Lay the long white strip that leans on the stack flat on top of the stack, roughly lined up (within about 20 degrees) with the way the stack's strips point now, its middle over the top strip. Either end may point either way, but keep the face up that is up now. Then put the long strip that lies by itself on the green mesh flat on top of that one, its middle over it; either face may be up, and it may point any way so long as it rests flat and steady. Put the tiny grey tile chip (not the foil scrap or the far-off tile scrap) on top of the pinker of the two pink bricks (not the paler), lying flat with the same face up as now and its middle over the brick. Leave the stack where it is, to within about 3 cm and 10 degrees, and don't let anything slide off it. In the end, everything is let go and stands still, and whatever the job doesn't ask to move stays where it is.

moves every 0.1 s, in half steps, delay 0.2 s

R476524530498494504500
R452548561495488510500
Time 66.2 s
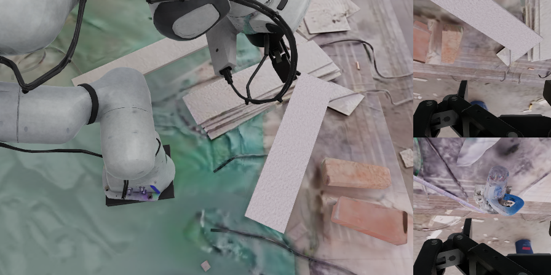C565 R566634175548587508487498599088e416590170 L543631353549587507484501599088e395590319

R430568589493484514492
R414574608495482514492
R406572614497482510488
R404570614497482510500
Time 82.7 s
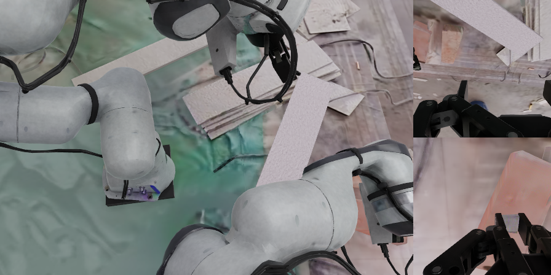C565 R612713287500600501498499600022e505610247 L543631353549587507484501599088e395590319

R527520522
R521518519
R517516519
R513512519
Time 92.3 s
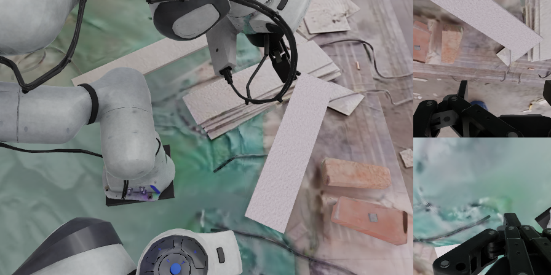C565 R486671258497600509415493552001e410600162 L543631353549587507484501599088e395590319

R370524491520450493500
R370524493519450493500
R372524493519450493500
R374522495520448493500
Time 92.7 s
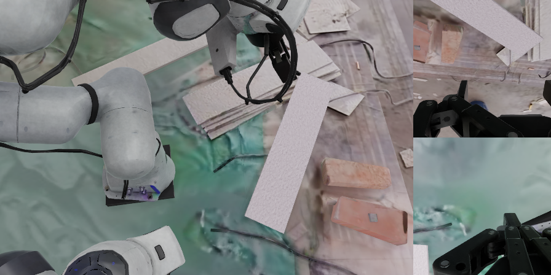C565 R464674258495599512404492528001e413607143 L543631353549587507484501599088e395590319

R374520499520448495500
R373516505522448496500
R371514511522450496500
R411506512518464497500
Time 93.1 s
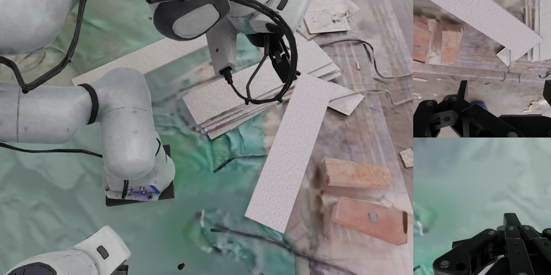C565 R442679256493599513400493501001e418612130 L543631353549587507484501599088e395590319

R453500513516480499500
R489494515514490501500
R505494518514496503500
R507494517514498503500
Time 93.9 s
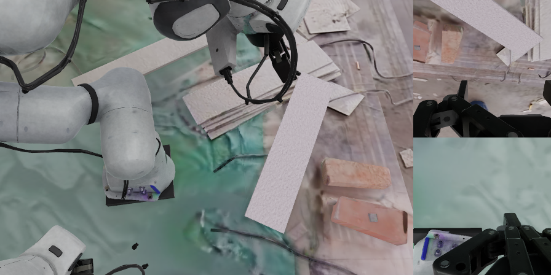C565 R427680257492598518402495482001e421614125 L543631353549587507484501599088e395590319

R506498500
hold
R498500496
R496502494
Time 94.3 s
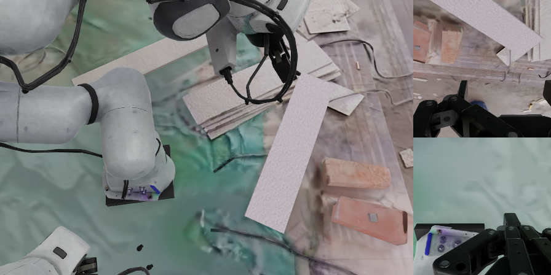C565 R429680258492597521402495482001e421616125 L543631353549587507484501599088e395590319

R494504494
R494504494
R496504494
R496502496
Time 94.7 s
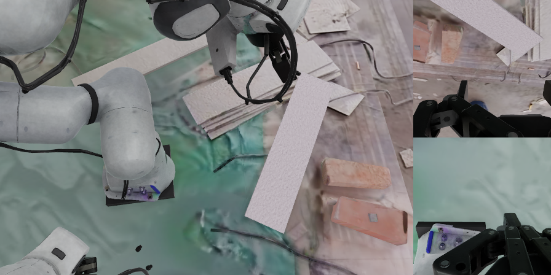C565 R429680258492597522402496482001e421617124 L543631353549587507484501599088e395590319

R496502496
R496502498
hold
hold
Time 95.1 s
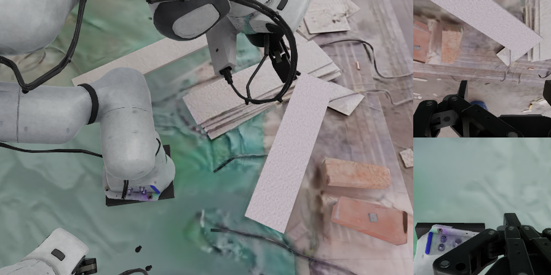C565 R429680257492597521402496481001e421617124 L543631353549587507484501599088e396590319

hold
L500502498e502498500
L502510494496502502500e506494498
L503524488492504505500e512486497
L505540480483506509500e522476494
L508558472477508512500e535464492
L510570469473510514500e547454489
L510580469467510516500e557446486
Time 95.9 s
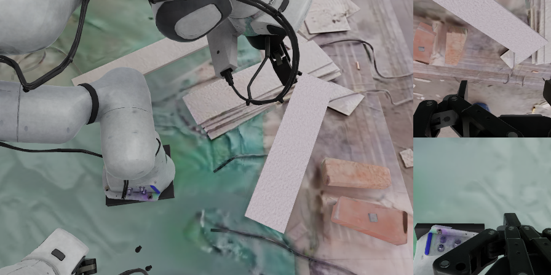C565 R429680257492597521402496481001e421617124 L543634351548588503485505599088e397589319

L512586467463510516500e567440485
L514590465459508515500e577436485
L515592463455506513500e587434490
L517592463453504511500e595434492
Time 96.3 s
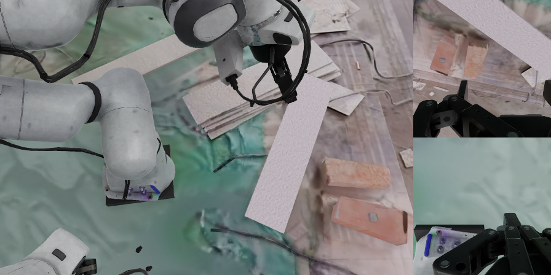C565 R429680257492598521402495482001e421617124 L545644345542590485489521597088e403583318

R500496502 L519592463451500509500e600436497
R500496502 L522590467450496505500e608438501
R500496502 L524588472450490501500e614442506
R500496502 L527586480450486499500e618446510
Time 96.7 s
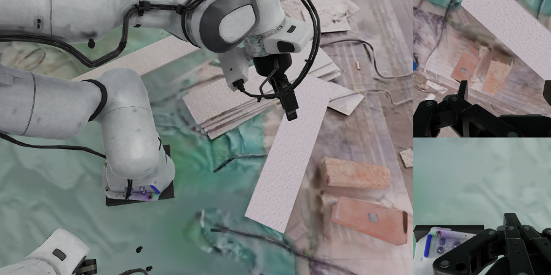C565 R429680257491598520402495482001e421617124 L547657338538585462489545589088e415574318

R500496502 L529584488452480495500e619452516
R500496502 L530582498456476493500e621458522
R500496502 L530582508461470491500e620466528
L527584518464466492500e620472534
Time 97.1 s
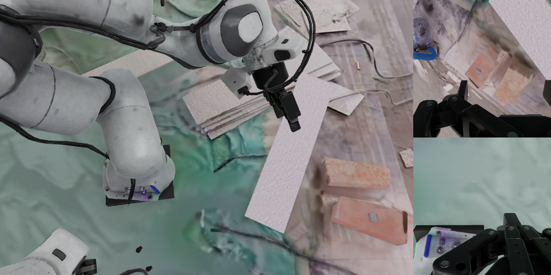C565 R428680257491598520402495482001e421617124 L551669334543571444483567572088e431567320

L524584528468462492500e616480538
L520586535472460492500e611486542
L515586543478458493500e607492545
L509586547482458493500e601498547
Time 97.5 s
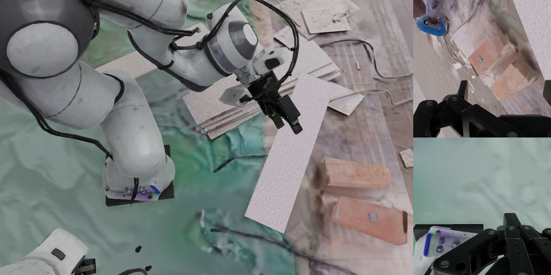C565 R428680257491597521402495482001e421617124 L555680336557557441475580554088e447563324

L501584548486458495500e591504546
L495582548490458497500e581508546
L491576545494462498500e571510543
L487568543496464500500e562512538
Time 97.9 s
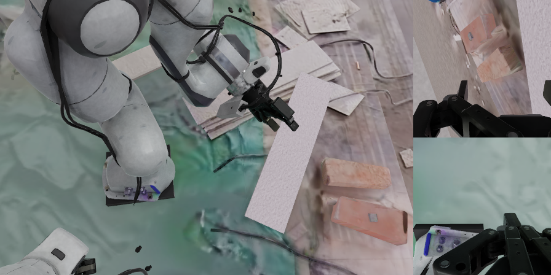C565 R428680257491597521402495482001e421617124 L557693344571550450467586540088e461562331

L483560539498468500500e550512533
L482550535500474500500e540510529
L482538527500480500500e529508522
L487524517502486498500e517506513
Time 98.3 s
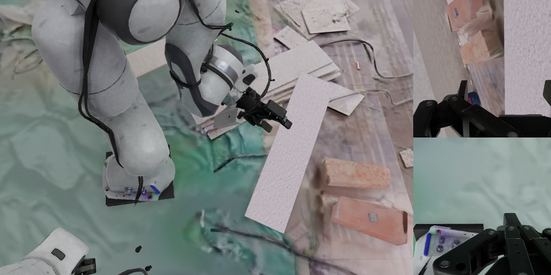C565 R428680257491597521402495482001e421617124 L556703350578550462460586531088e470563337

L491510509502490496500e508502507
L496502506502494496500
L496498504500496496500
L496496502
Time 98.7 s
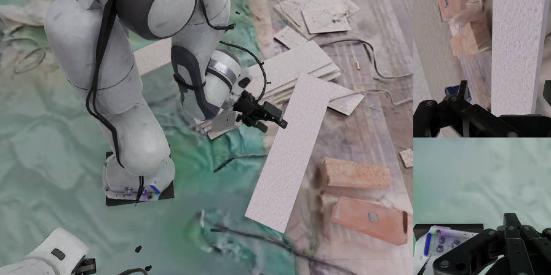C565 R428680257491597521402495482001e421617124 L554707352579551467457586528088e474565339

L496496502
L496496502
L496498500
hold
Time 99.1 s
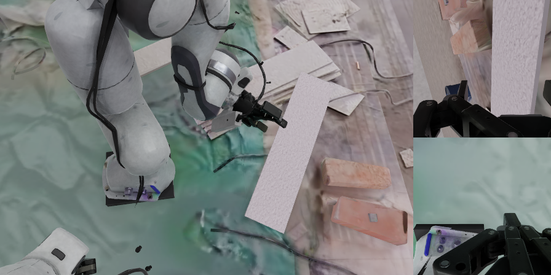C565 R428680257492597521402495482001e421617124 L554707353580551468457586528088e474565339

hold
hold
hold
hold
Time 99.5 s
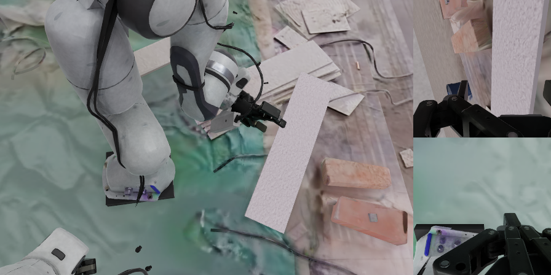C565 R428680257492597521402495482001e421617124 L554707353581550468458586528088e474565340

L504520500502500500490
L508542501502500500490
L510562499500500500480
L512580499498500502490
L520586501498500504482
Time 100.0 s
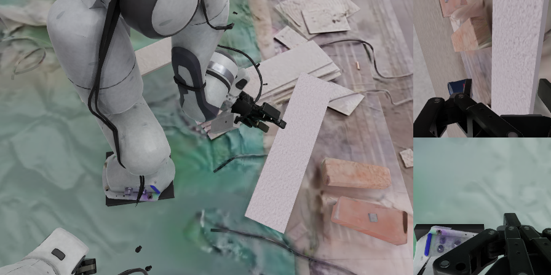C565 R428680257492597521402495482001e421617124 L554708353582549470459587528078e476565341

L526586504500502504491
L536568496500502504492
L547548489
L551530481
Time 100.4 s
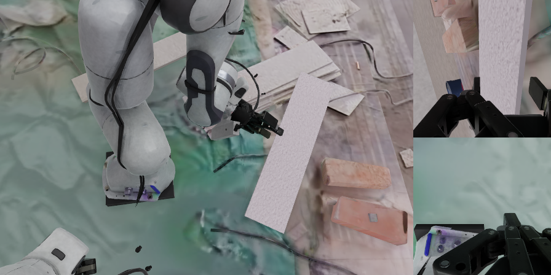C565 R428680257492597521402495482001e421617124 L555717353582549471459587527060e486570347

L550516479
L544510479
L529510484500504504500
L525514488500504506500
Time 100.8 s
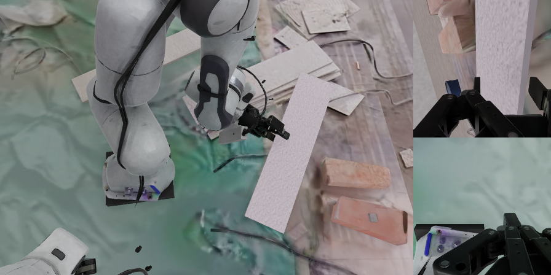C565 R428680257492597521402495482001e421617124 L561721351583548471459587527060e492573349

L523516488500502506500
L527514486500502506500
L529514484500504506500
L531512482500504506500
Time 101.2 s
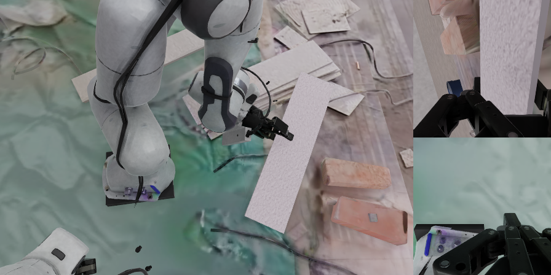C565 R428680257492597521402495482001e421617124 L563721350583548471459587527060e493573348

L529510484498504506500
L525510486498504506500
L521510487498504504500
L519510487498502504500
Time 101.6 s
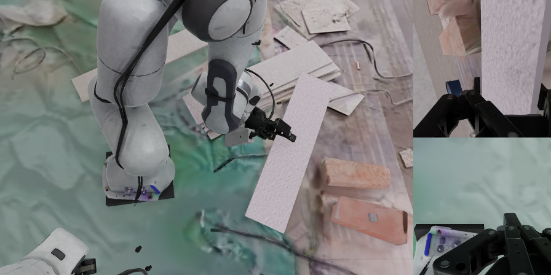C565 R428680257492597521402495482001e421617124 L565721349583548471459587528060e494574348

L517508489498502504500
L517508487498504504500
L515508489498504504500
L511506493
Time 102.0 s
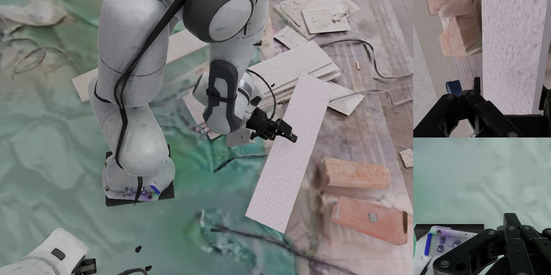C565 R428680257492597521402495482001e421617124 L566721349582549471459587528060e494574348

L506504496
hold
hold
hold
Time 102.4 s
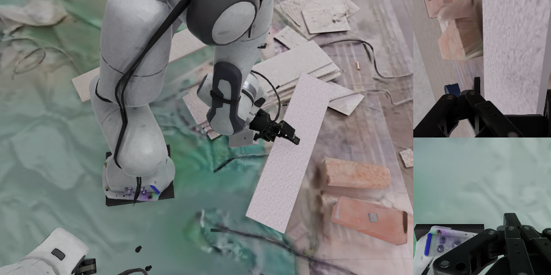C565 R428680257492597521402495482001e421617124 L568723348581550469458586528060e496575347

hold
hold
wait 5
L498496500500500500460
L498496500500500500460
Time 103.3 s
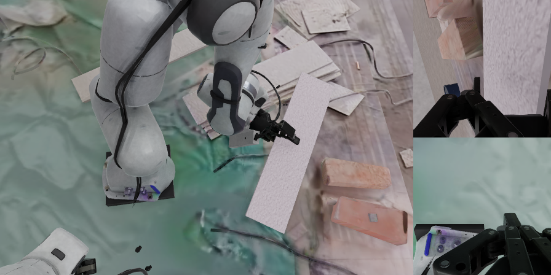C565 R428680257492597521402495482001e421617124 L568723348581550469458586528060e496575347

L498492500500500500460
L500486498498500500460
L502476498498500498472
L504468496500500496481
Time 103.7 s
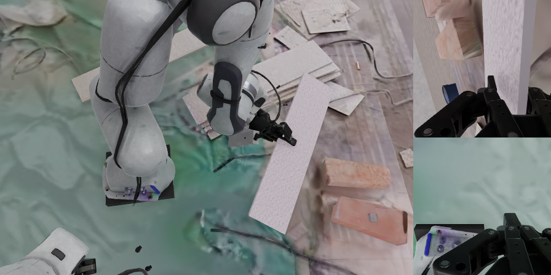C565 R428680257492597521402495482001e421617124 L567723348581551470456586528024e496575347

L500462498502502498483
L494464502504502500487
L488462503504502502490
L488450503504500500490
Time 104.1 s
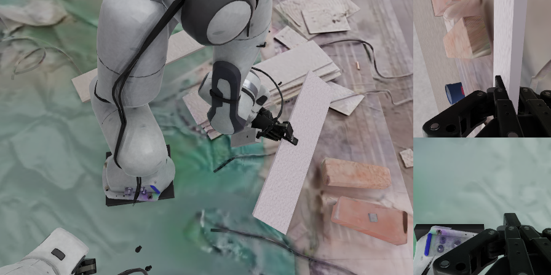C565 R428680257492597521402495482001e421617124 L569720347582549469458587526010e494574346

L490434501502500498490
L492416499
L494396498500500494490
L500378494501500490490
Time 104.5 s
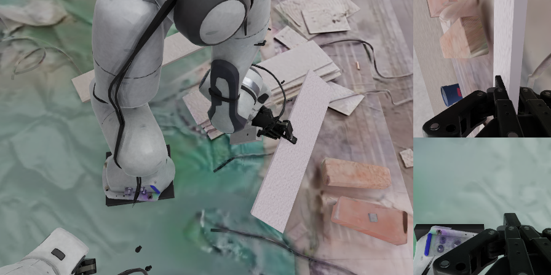C565 R428680257492597521402495482001e421617124 L568719348579552469455585527010e492572345

L506376494499500488490
L509382493499500486490
L504392498499504486490
L502400502499508486490
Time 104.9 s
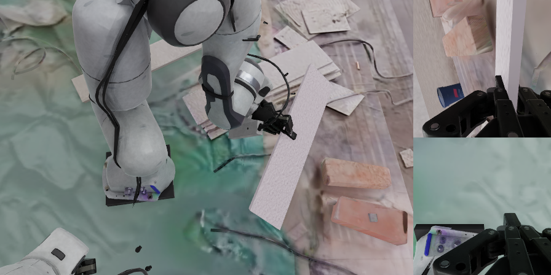C565 R428680257492597521402495482001e421617124 L567712349578555469452583528010e484568341

L499406516497512486490
L496406534495512486490
L492406556495514486490
L493404570493514483490
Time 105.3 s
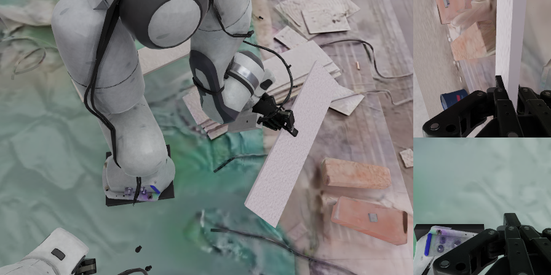C565 R428680257492597521402495482001e421617124 L565706349575556464453583531010e478565338

L494406584493516481490
L494410592491518481490
L501420572491514483490
L501430572491514485490
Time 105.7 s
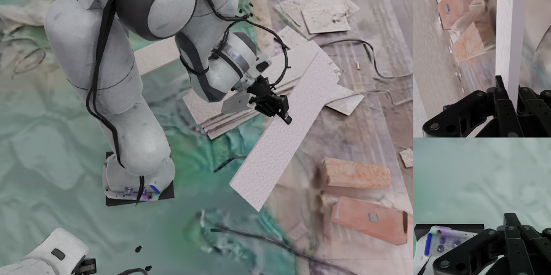C565 R428680257492597521402495482001e421617124 L560702358570556456456583535010e474565340

L499442574491516487490
L499450568489518487490
L494454582489518487490
L492458592487520489490
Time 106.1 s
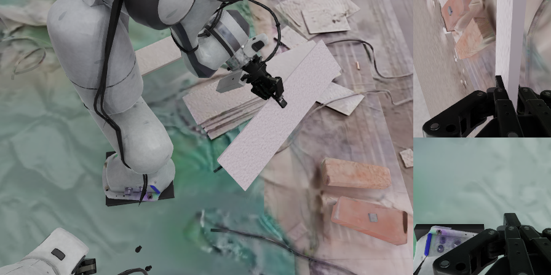C565 R428680257492597521402495482001e421617124 L557697369567554449461584538010e473565343

L492460588487520489490
L490462592487520489490
L488466593487520491490
L490466582489520491490
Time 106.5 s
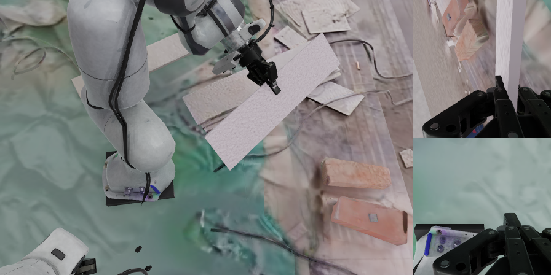C565 R428680257492597521402495482001e421617124 L553696380562553442465585540010e477568351

L488468585489522491490
L486468585487524489490
L489466567489520489490
L488470563489518489490
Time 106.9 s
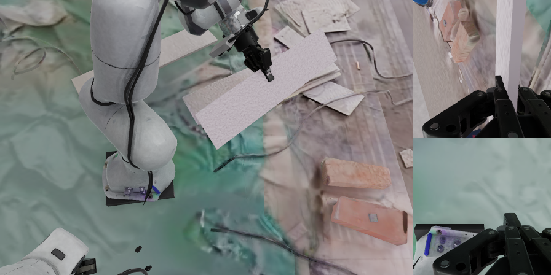C565 R428680257492597521402495482001e421617124 L549698392555552435468585541010e483574360

L488472555489518489490
L489468543489518487490
L489468539489518487490
L490468535491518487490
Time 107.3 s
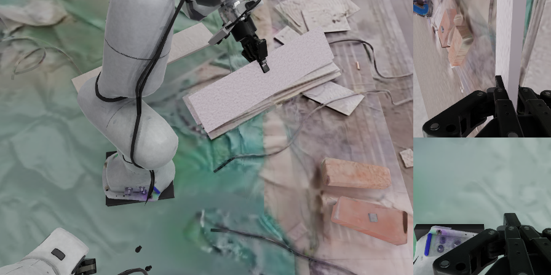C565 R428680257492597521402496482001e421617124 L547700402549551430470586542010e487580368

L490466529491516487490
L493462520491512487490
L495462516491512485490
L493462512491512485490
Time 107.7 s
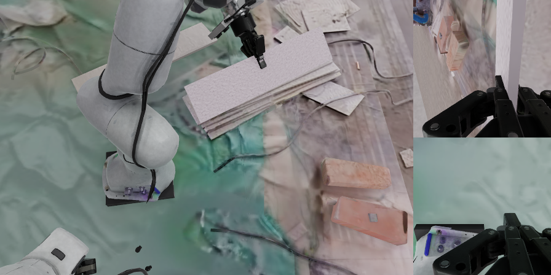C565 R428680257492597521402496482001e421617124 L545702407544551426472586543010e490585373

L493464510491512485490
L493466508491510487490
L494468506489510487490
L496464502489508487490
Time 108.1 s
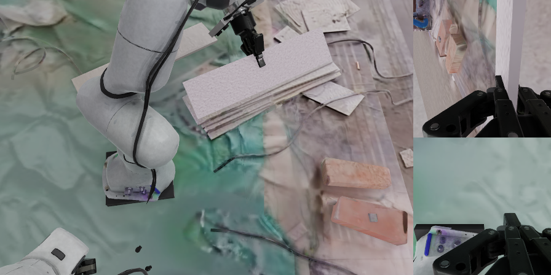C565 R428680257492597521402496482001e421617124 L545703409542551424474586543010e491588376

L496460500491508487490
L496458498491506487490
L496456494491506487490
L496454494491504487490
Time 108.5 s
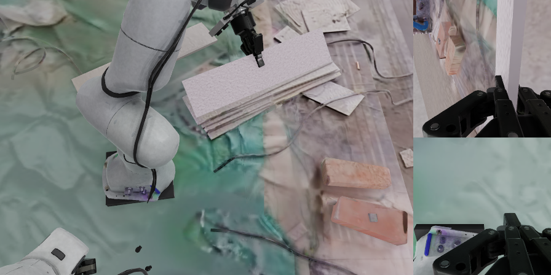C565 R428680257492597521402496482001e421617124 L545705411540550423475587543010e492590378

L496454494491504487490
L496458494491504489490
L498464494493502491490
L501476492494502494490
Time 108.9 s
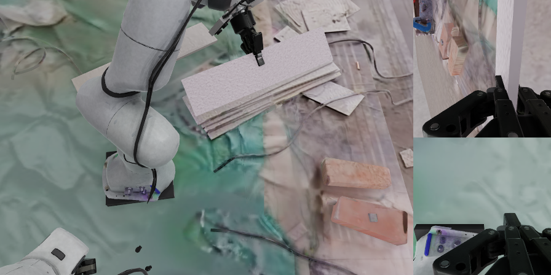C565 R428680257492597521402496482001e421617124 L544703411541548422477588542010e491590378

L503486492
L503494492
L505498492
L504498494
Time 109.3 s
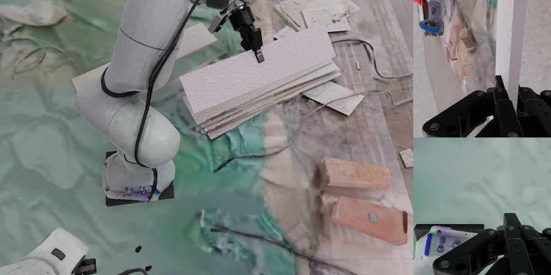C565 R428680257492597521402496482001e421617124 L544699411541545420481589540010e490590378

L504498494
L504498494
L502498496
L502498496
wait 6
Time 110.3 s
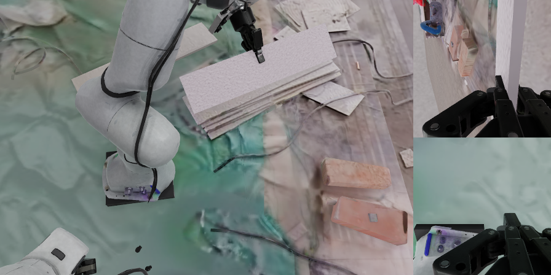C565 R428680257492597521402496482001e421617124 L544699410541544420481590540010e490590378

L502502502
L502504504
L502504504
L502502502
hold
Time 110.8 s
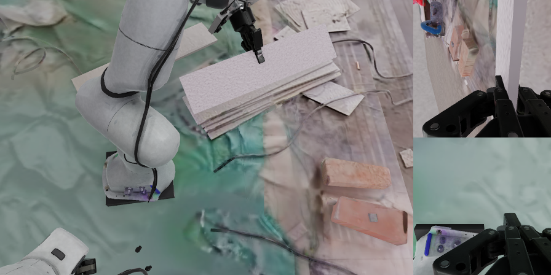C565 R428680257492597521402496482001e421617124 L544699410541544420481590540010e490590378

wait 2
L500506500
L500512500500498500490
L502524498
L502532498502496500490
L502536498
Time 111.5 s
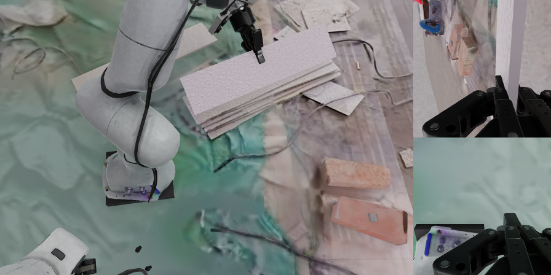C565 R428680257492597521402496482001e421617124 L544699410542545421481590540010e490590378

L500530498
L500528498500500496490
L500528500
L500530502
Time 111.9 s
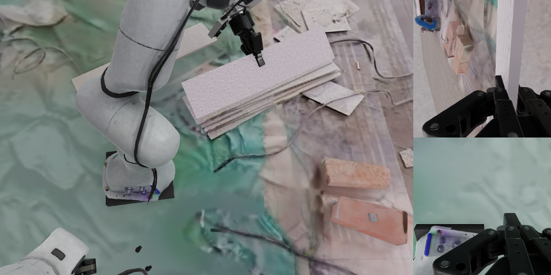C565 R428680257492597521402496482001e421617124 L544702409543546422479589540010e491590378

L500532504
L500532504
L502532504
L502526504
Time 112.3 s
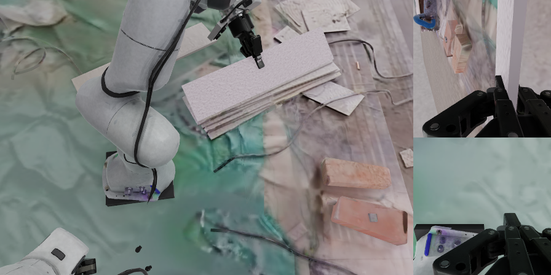C565 R428680257492597521402496482001e421617124 L544705409544545423479589540010e491591378

L502520504
L502516506
L502512506
L504512506
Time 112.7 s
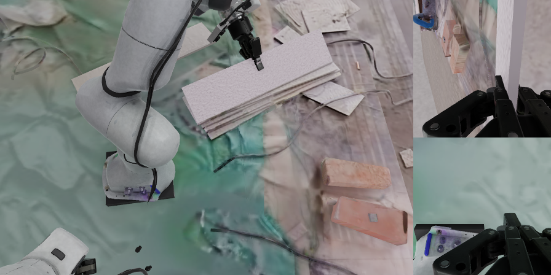C565 R428680257492597521402496482001e421617124 L544707409545545423479589540010e492592379

L504512506
L504512506
L504510506
L502506506
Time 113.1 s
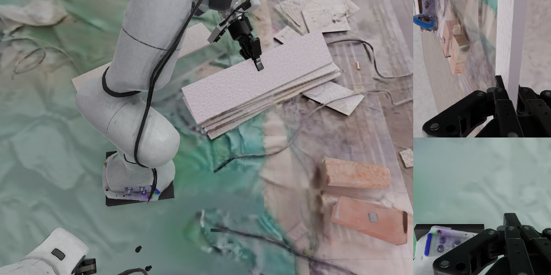C565 R428680257492597521402496482001e421617124 L544707409544545423480589541010e492592379

L500502504
hold
L498494500
L496492498
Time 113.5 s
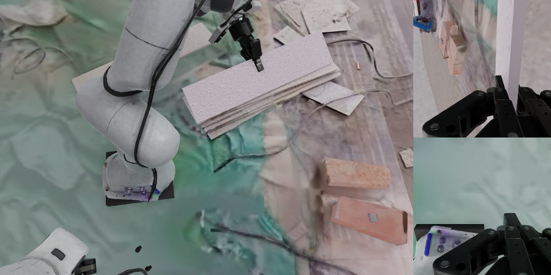C565 R428680257492597521402496482001e421617124 L545709409544546422481589541010e493594380

L496492498
L498494498
L498496498
L500496498
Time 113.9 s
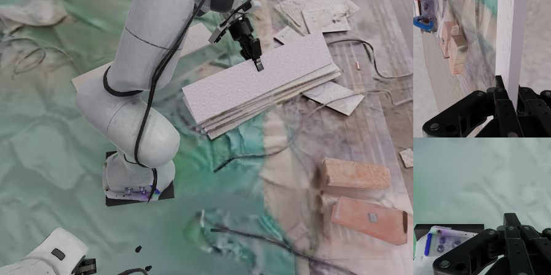C565 R428680257492597521402496482001e421617124 L545709410544545422481589541010e493594380

L500496498
L500496498
hold
L500498500504500502540
L500500500508500505540
